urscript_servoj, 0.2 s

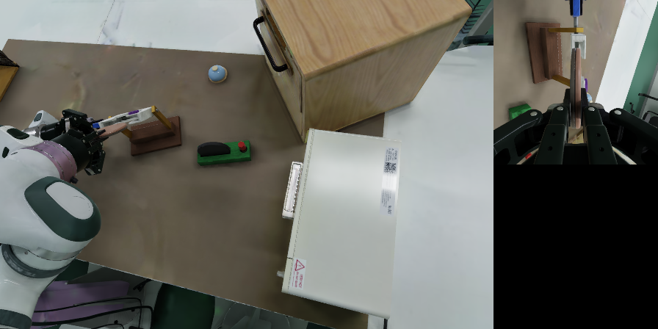R joints 26 -21 6 -142 -21 161 -58, 477 -69 285, 64 24 -73, 69 26 68, 12. L joints -16 16 2 -135 -120 105 15, 560 81 147, 39 -92 -1, 69 29 66, 15. Camera 296 -560 810, 29 24 -93, 21 -96 -18
servoj([0.4555, -0.3713, 0.1115, -2.4761, -0.3723, 2.8104, -1.0177]) # right
rq_move(220) # right
servoj([-0.2740, 0.2721, 0.0276, -2.3475, -2.0932, 1.8395, 0.2613]) # left
rq_move(210) # left

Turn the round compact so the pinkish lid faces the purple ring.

servoj([0.4581, -0.3411, 0.1073, -2.4493, -0.3655, 2.8042, -1.0258]) # right
rq_move(255) # right
rq_move(255) # left
